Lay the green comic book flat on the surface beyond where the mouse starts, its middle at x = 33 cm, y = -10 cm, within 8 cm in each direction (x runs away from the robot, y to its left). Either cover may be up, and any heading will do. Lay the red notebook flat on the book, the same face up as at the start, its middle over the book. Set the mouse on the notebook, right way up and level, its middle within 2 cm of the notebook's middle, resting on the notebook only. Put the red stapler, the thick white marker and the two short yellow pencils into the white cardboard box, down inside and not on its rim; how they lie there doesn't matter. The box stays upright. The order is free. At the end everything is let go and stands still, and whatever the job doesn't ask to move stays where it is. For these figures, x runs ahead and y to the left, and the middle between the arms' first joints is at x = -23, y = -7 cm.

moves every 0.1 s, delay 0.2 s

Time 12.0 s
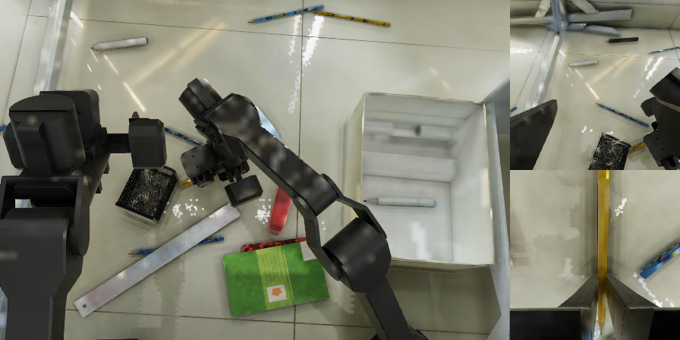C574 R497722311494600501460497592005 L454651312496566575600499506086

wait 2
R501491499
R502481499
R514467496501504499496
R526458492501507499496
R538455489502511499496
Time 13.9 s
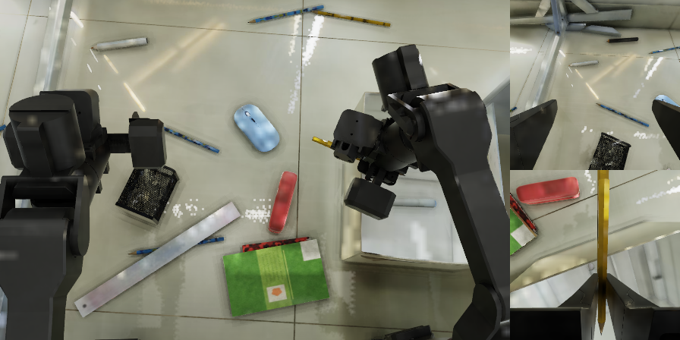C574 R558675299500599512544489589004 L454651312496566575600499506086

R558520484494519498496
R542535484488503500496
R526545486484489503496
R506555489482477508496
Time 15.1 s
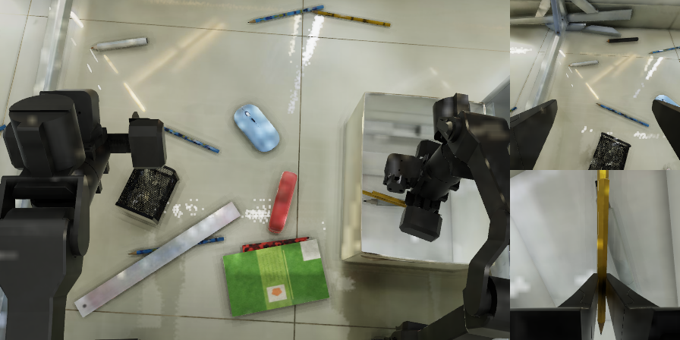C574 R584712288497597478536522591006 L454651312496566575600499506086

hold
hold
hold
hold
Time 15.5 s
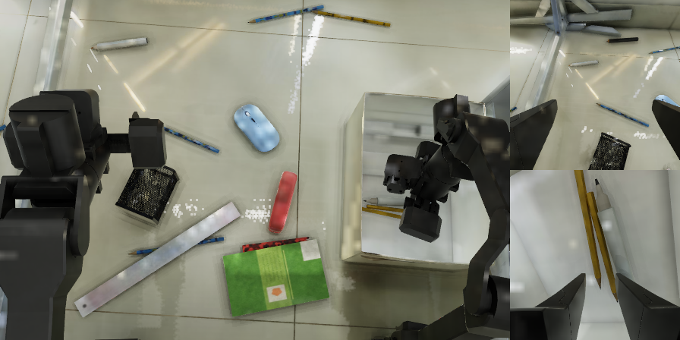C574 R584713288497597478536522591026 L454651312496566575600499506086

hold
hold
hold
hold
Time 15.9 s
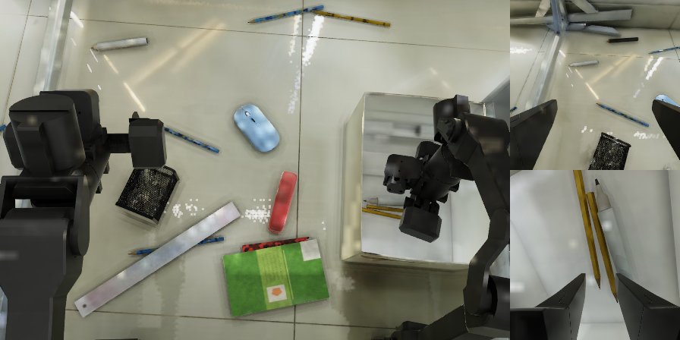C574 R584713288497597478536522591026 L454651312496566575600499506086

hold
R500489501
R500477501
R494457504504508498500
R488445505507516496500
R479443506510528496500
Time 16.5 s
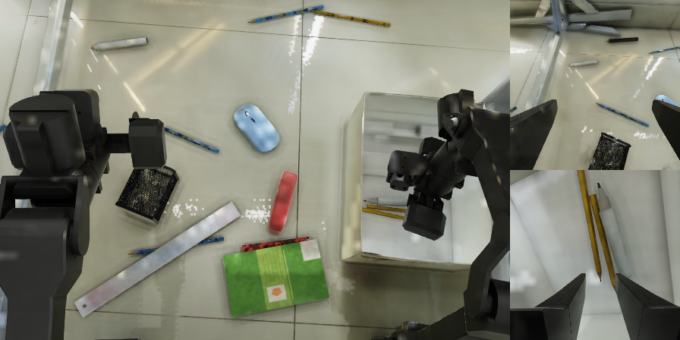C574 R583707289497598479537521591026 L454651312496566575600499506086

R474447506511534496500
R467458505509536497509
R463466504508535498509
R455477503506531499513
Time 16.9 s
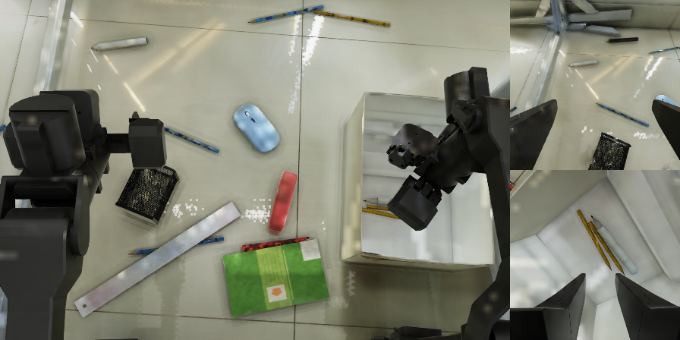C574 R574685291497600493569507572028 L454651312496566575600499506086

R448483505506527500507
R440494505503524500513
R435502505502522500507
R437517504498524500512
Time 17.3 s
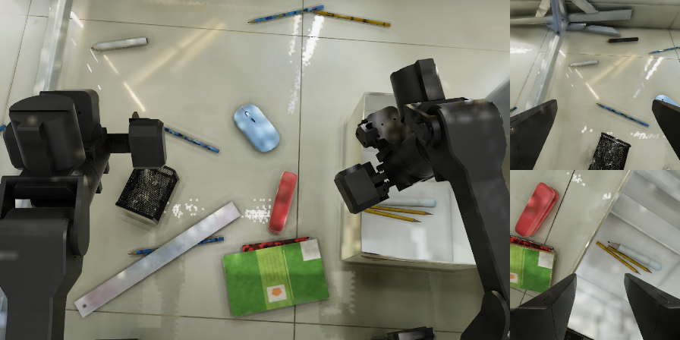C574 R555677292498600503592500539044 L454651312496566575600499506086

R440527504495527501507
R455542503491529501507
R465551502489529500500
R481546501491520500500
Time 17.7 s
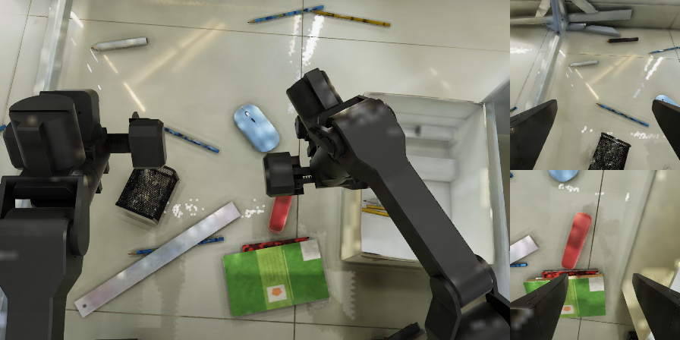C574 R530685293501600500600499505058 L454651312496566575600499506086

R490536500495512500500
R497519499498505500500
R500507500
hold
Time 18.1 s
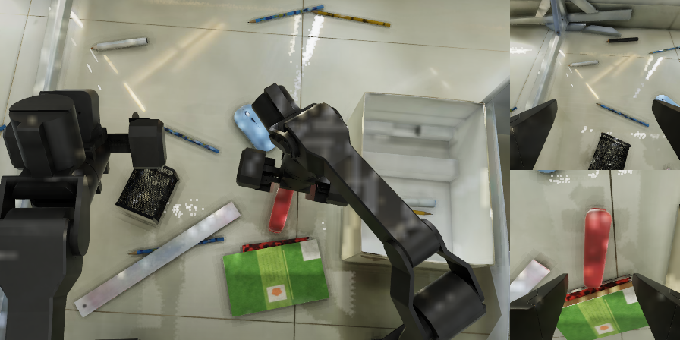C574 R523701294500600490598498481058 L454651312496566575600499506086

hold
hold
hold
R498511499
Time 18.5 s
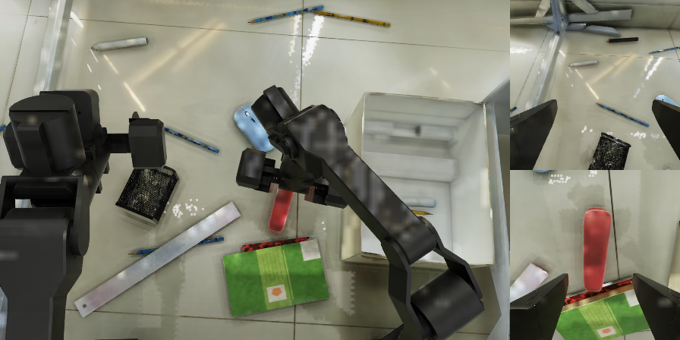C574 R523702294500599490598498479058 L454651312496566575600499506086

R496523498
R497530498
R497532498
R498527498
R499523499
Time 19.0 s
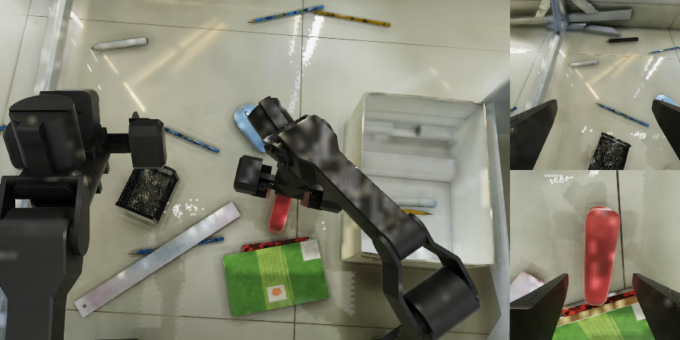C574 R522711293500600490598498480058 L454651312496566575600499506086

R499516500
R500512500
R500506500501501501460
R500503500500501500460
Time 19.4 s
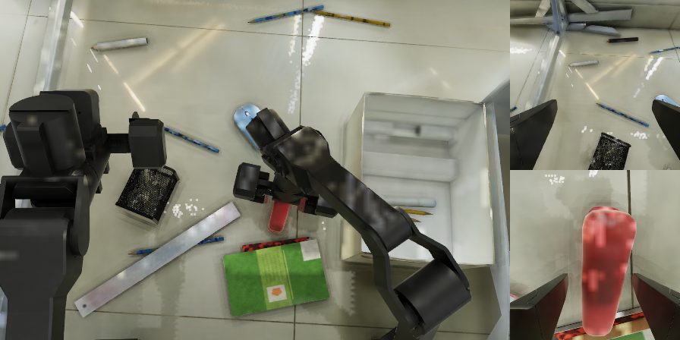C574 R522719292500600490598498480058 L454651312496566575600499506086

R500501500500500500460
R500500500500500500473
R500500500500500500474
R500500500500500500474
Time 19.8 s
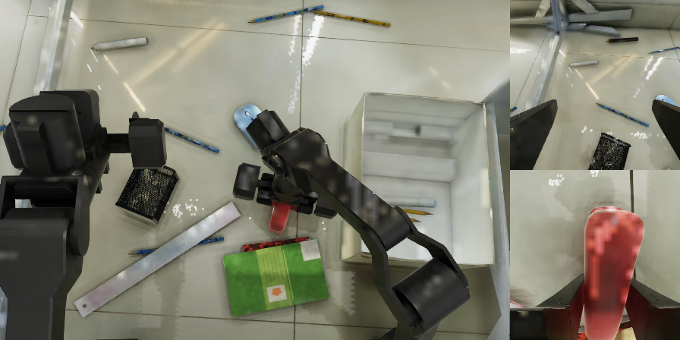C574 R522720293499600491598499479026 L454651312496566575600499506086

R500499500500500500474
hold
hold
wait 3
R500491500
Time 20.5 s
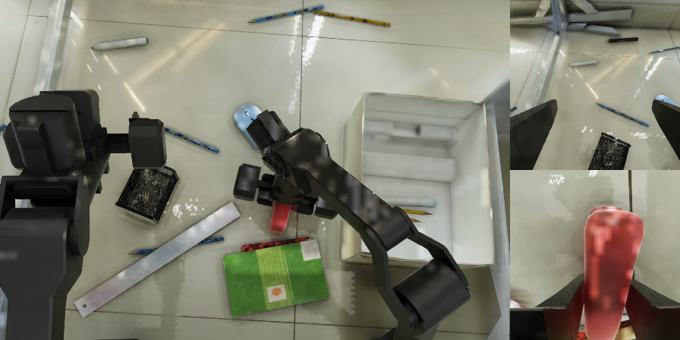C574 R522720292500600490598498479026 L454651312496566575600499506086

R500481500
R499463501502499497490
R498450502503499495490
R508442503505503495490
R519440502506507495490
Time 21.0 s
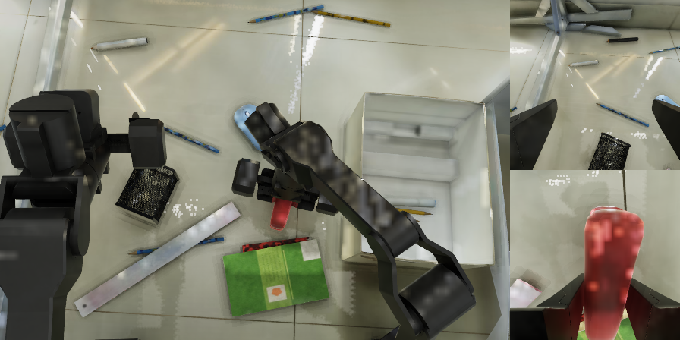C574 R521710293501600492598497480026 L454651312496566575600499506086

R535446501507512499490
R544452498506516502490
R553461498505521505490
R555465496505524506490
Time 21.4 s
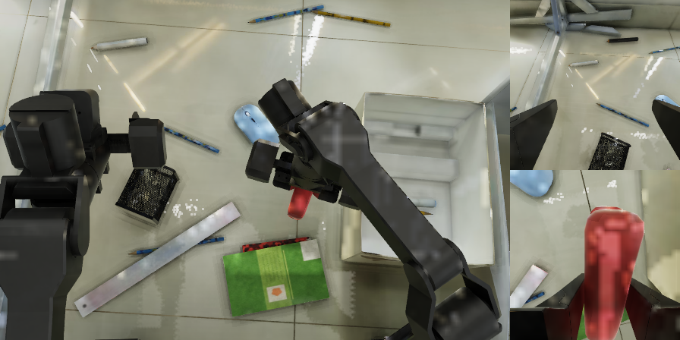C574 R530688294505600500595495468026 L454651312496566575600499506086

R559475497504528506490
R562483497502530505490
R562502496497532504490
R560516497494533504490
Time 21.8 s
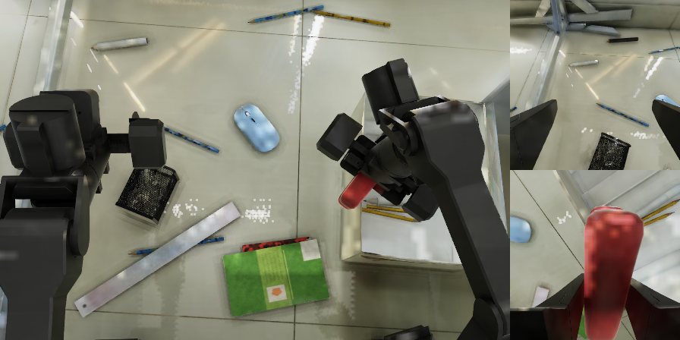C574 R553675295498600505578505438026 L454651312496566575600499506086

R545536498491529503490
R532549499490525502490
R513559499491516500490
R503562499493510499490
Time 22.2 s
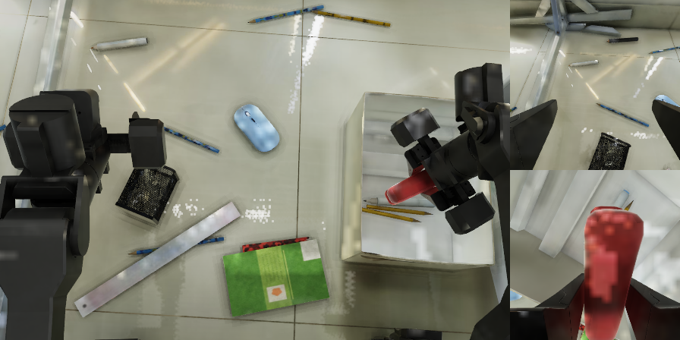C574 R575683295495600498545500411026 L454651312496566575600499506086

R497553499495504499490
R498542499497502499490
R499528500
R499521499
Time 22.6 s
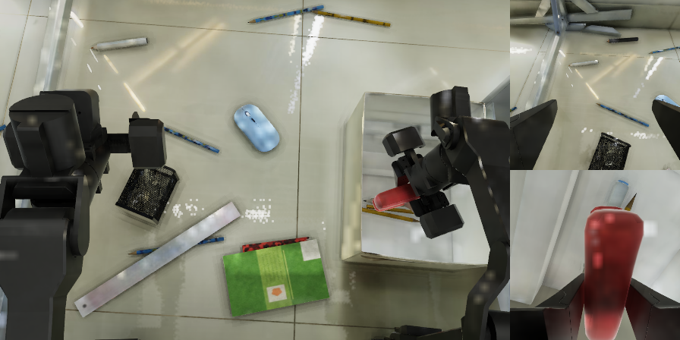C574 R576706295495599490533492406026 L454651312496566575600499506086

R500510500500500500521
R500504499500500500521
R500500500500501500520
hold
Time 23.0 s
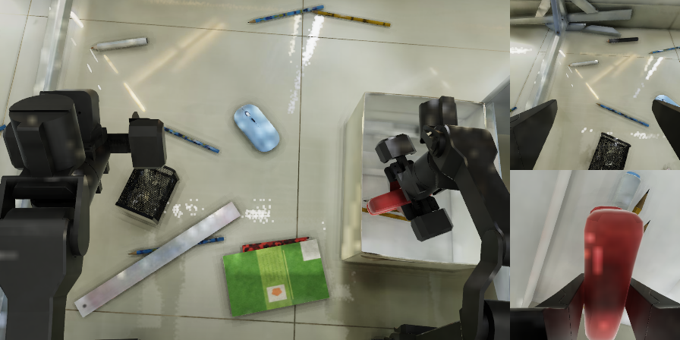C574 R576713295496599490533492406036 L454651312496566575600499506086

hold
hold
hold
hold
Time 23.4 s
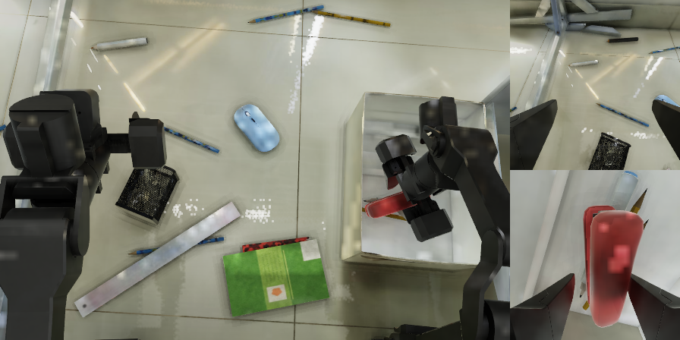C574 R576713294496599489533491406046 L454651312496566575600499506086

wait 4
R500488500
R500477499500499500500
R498457499503495501500
R496444498506491502500
R489441494509481501500
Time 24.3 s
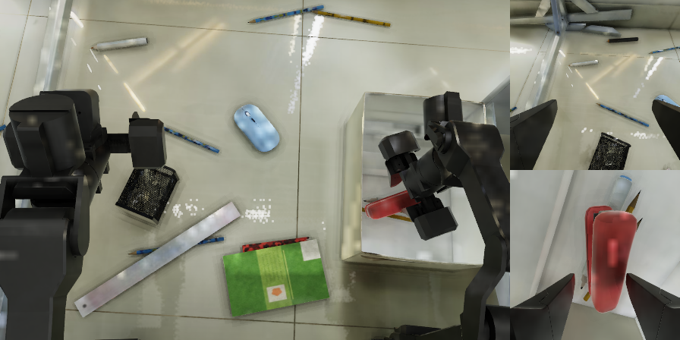C574 R576707294496599490533492406046 L454651312496566575600499506086

R482446487510472500500
R476460484509466497500
R474472482508463495500
R473483481506462494500
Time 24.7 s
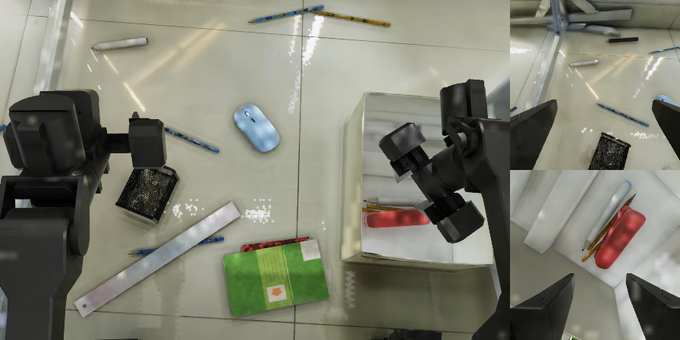C574 R571685291496600500559502419046 L454651312496566575600499506086

R474488481506463493500
R474492481506462492500
R474494481506462492500
R475497481505462493500
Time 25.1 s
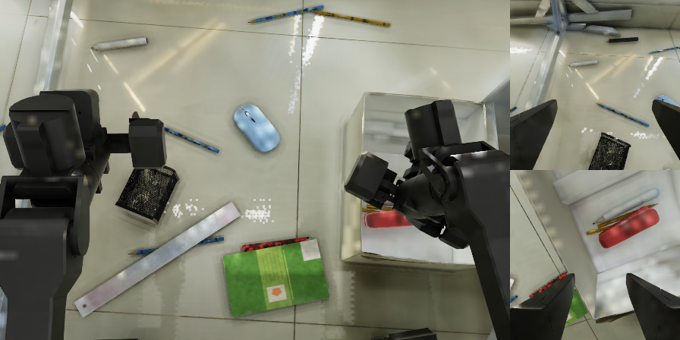C574 R560678282501600508592502460046 L454651312496566575600499506086

R475499482505462493500
R475503483505463493500
R475505483506462492500
R476509483506462492500
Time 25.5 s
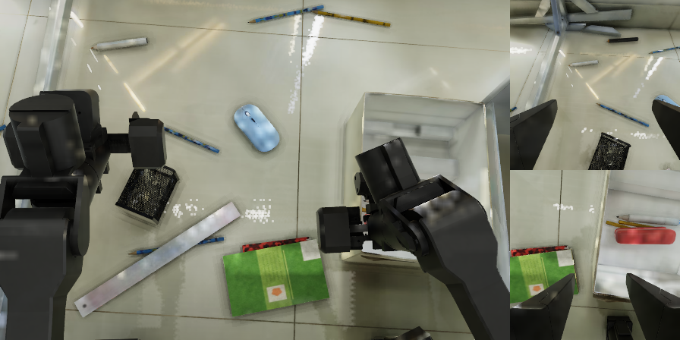C574 R550677274503598517599494512046 L454651312496566575600499506086

R476511482507462492500
R478515482508463493500
R478518481509463493500
R480522480510463494500
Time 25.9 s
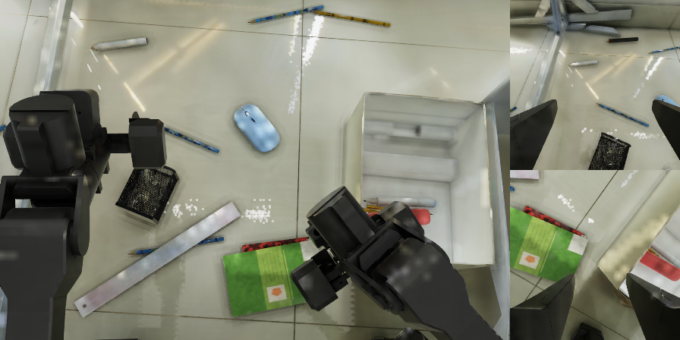C574 R541680266501596527579482559046 L454651312496566575600499506086

R480524479511463495500
R482528478512463496500
R483529478513463496500
R484533478513465497500
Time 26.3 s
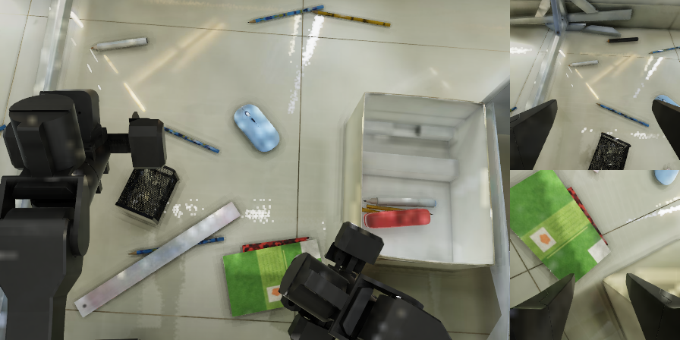C574 R534690257490592539538467587046 L454651312496566575600499506086

R485536478513466498500
R489534482510475499500
R493530488507484500500
R497517495504492500500
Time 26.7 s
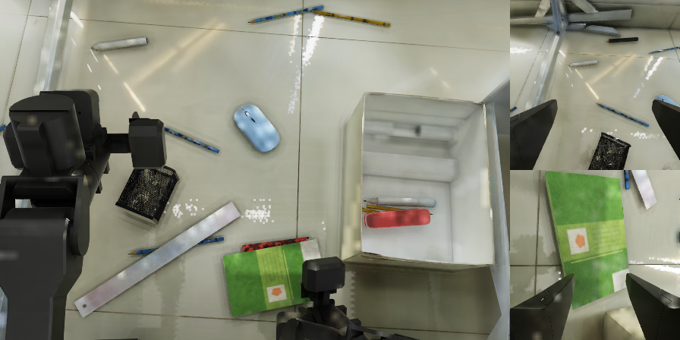C574 R528703249472585545494451587046 L454651312496566575600499506086

R499506498502497500500
hold
hold
hold
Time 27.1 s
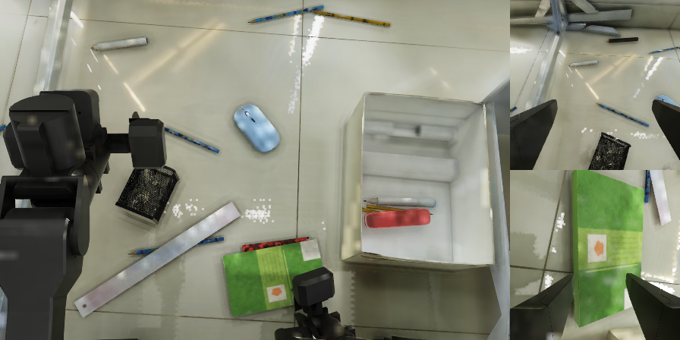C574 R527709246467582546485447583046 L454651312496566575600499506086

hold
R498507502499501498500
R497515504499501496500
R497519504499501497500
R497519502
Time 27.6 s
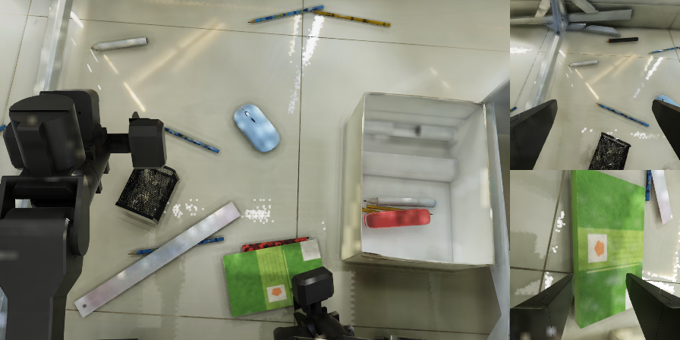C574 R527711247469583546485448584046 L454651312496566575600499506086

R498517503
R499515506
R499508508
R498503509
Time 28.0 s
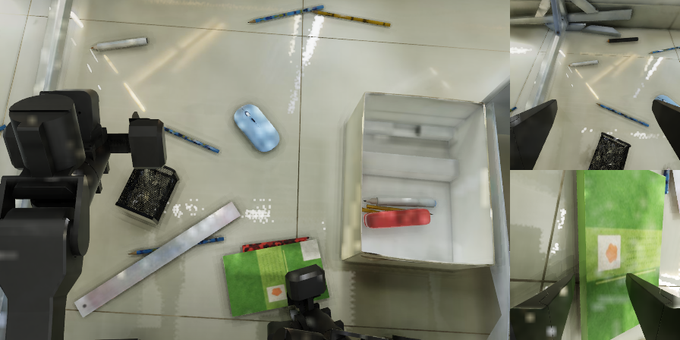C574 R526718248471584546485448584046 L454651312496566575600499506086

R498500506
R499501502
hold
R500502501
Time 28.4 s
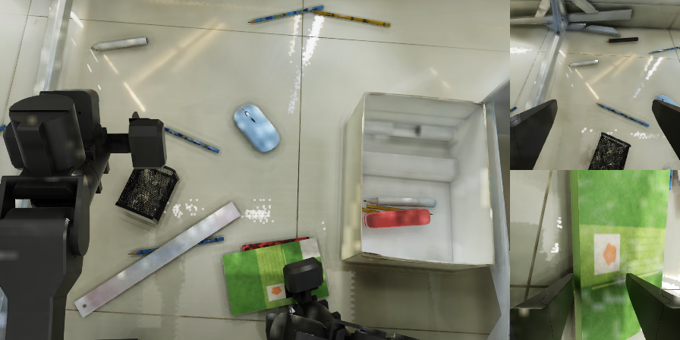C574 R526719251471584546484449584046 L454651312496566575600499506086

R500502500
R500502500
R499501500500500499460
R500501500500500499460
